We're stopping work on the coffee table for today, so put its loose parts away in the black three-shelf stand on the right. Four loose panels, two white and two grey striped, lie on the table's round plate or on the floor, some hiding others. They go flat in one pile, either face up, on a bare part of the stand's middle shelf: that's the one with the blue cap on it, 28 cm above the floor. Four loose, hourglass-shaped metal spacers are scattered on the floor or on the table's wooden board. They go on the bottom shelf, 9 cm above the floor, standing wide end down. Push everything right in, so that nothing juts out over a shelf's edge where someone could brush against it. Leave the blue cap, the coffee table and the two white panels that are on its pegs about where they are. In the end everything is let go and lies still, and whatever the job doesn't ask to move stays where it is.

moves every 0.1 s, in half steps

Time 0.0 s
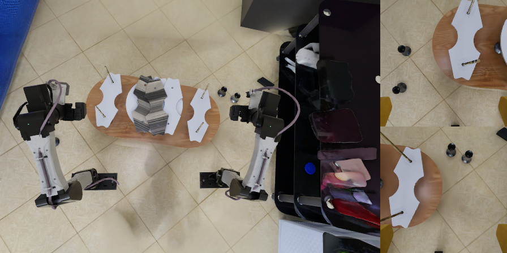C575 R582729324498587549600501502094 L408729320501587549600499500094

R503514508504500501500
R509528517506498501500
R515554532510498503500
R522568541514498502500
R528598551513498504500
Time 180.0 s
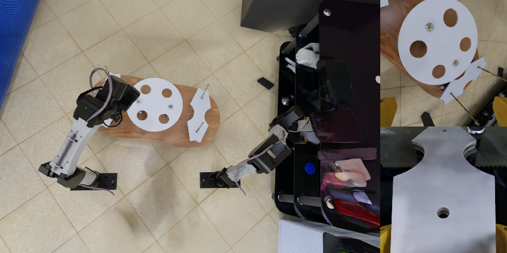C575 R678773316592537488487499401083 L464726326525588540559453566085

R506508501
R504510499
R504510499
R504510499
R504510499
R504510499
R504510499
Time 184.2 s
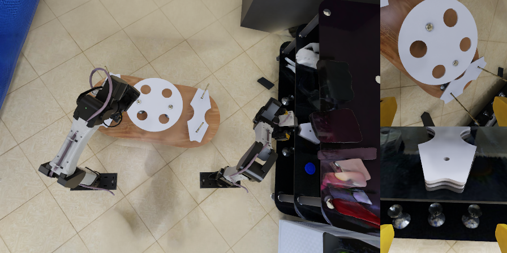C575 R651767319592539490491497400092 L464727326525588540559453566085

R495484495501504494500
R497496494
R497500496
hold
hold
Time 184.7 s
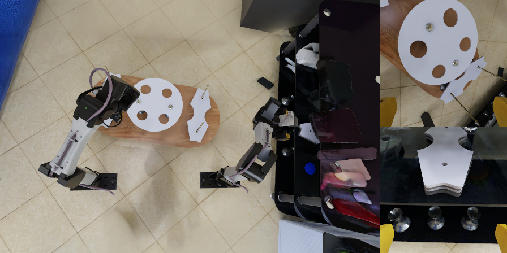C575 R651766319592537489490497401092 L464727326525588540559453566085

hold
hold
hold
hold
hold
hold
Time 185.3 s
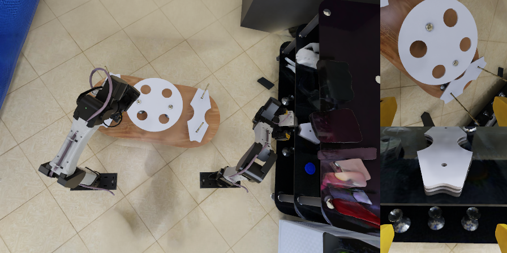C575 R651765319593536489489498401092 L464727326525588540559453566085

hold
hold
hold
hold
hold
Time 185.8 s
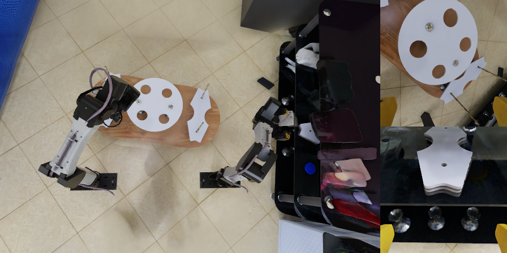C575 R651765319593536489489498401092 L464727326525588540559453566085

hold
hold
hold
hold
hold
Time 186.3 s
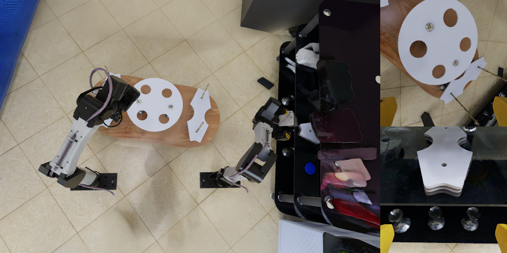C575 R651765319593536489489498401092 L464727326525588540559453566085

done
